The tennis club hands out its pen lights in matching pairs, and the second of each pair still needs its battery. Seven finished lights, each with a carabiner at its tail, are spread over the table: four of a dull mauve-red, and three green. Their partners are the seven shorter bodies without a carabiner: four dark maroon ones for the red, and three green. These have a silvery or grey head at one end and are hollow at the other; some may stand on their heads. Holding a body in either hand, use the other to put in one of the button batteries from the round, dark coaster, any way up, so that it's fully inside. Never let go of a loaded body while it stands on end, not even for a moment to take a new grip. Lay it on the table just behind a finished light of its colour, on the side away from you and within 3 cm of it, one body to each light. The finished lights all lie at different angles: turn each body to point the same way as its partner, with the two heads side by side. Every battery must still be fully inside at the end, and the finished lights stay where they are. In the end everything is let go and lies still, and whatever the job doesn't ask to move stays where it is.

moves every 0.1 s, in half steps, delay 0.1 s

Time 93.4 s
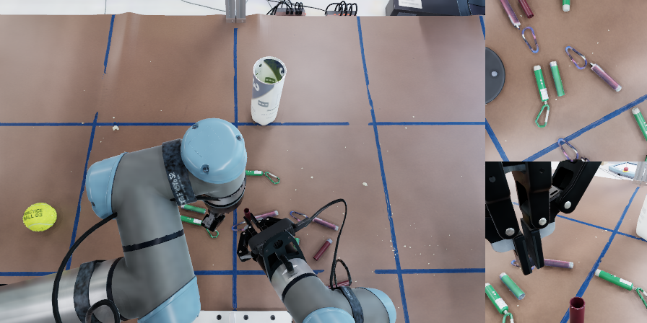C569 R506680290458561567585500553012 L494664292499600500545500589007

R478502507514464510490 L520486493
R480502507512466510490 L518486493
R482502507510468508490 L516488494500504500492
R482498505510470508490 L516488494
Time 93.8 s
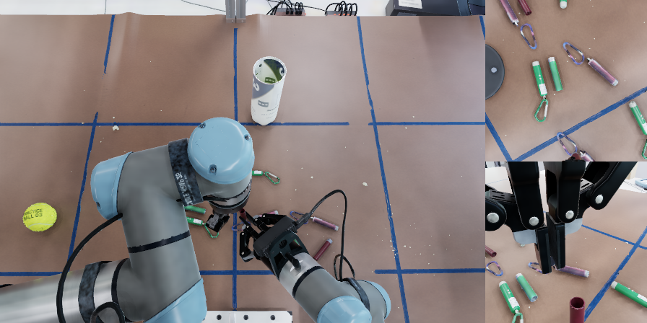C569 R503680290444555562574500567012 L497662291499600500547500589007

R482498505508474508490 L514490494
R484496504508476508490 L514490494
R484496504508478508490 L512490494
R486496502506480508490 L510490496
